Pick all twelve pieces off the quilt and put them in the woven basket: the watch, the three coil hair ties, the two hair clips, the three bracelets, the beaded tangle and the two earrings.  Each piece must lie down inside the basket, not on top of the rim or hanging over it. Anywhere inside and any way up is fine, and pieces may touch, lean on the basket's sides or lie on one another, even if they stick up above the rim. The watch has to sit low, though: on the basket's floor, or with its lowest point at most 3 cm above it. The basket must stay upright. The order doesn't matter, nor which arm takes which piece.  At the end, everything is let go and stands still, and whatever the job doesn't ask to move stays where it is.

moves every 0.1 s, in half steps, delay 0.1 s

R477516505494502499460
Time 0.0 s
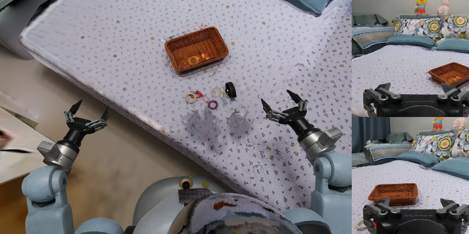C570 R585667335468527591594499533104e608677182 L428667327525526593597499475104e419677171

R453530513485502496460
R434530516485500496460e548490538
R434526516485500494460e581460543
R433536512483500494465
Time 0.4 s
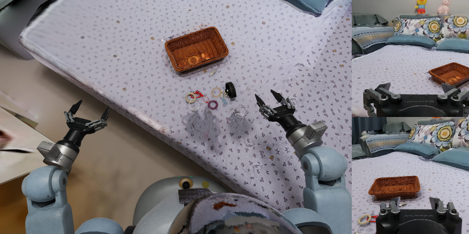C570 R575674338472539588595501530049e616674189 L428667327525526593597499475104e419677171

R433534512485500494478
R435536511483500494492e588446592
R435534513483500494500e578452608
R437532515485500494500
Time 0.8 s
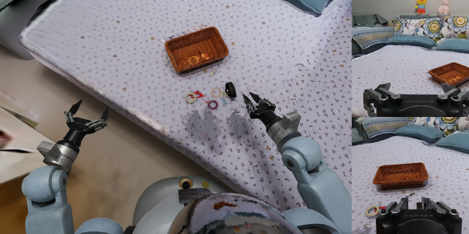C570 R563682341475550583596501528028e631666206 L428667327525526593597499475104e419677171

R437532515485500494500
R438532517485500496500e518490625
R440532519485500494500e506494624
R442532518485502494500
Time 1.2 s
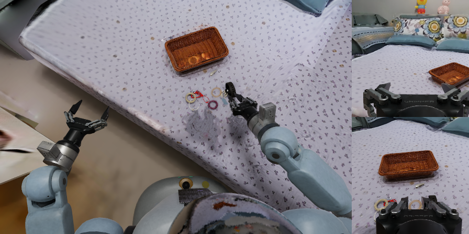C570 R551689343478561576596501526028e635665229 L428667327525526593597499475104e419677171

R440530519485502494500
R438532519485502496500e465514608
R443530522485502496500
R442534518485502494500
